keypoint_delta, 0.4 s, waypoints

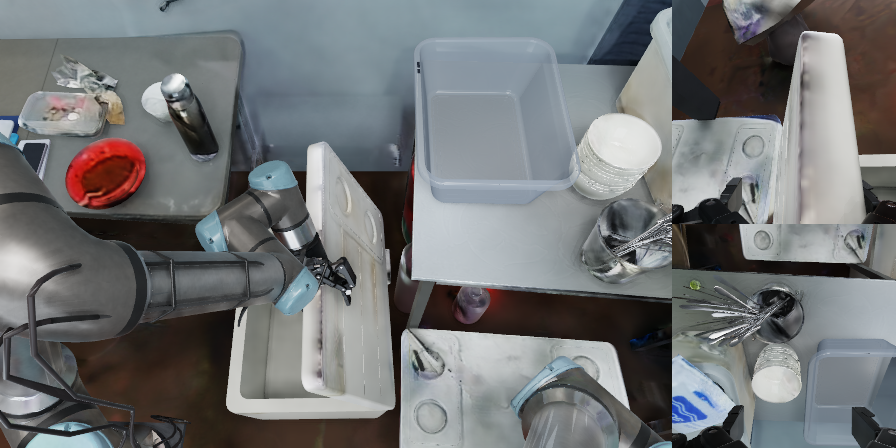R 474 510 349, 4 87 48, -100 1 5, 88. L -62 948 307, 27 83 -49, -96 28 -5, 87. Camera 1728, -4 89 46, 100 5 0

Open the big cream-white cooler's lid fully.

L540483494487506513498512514
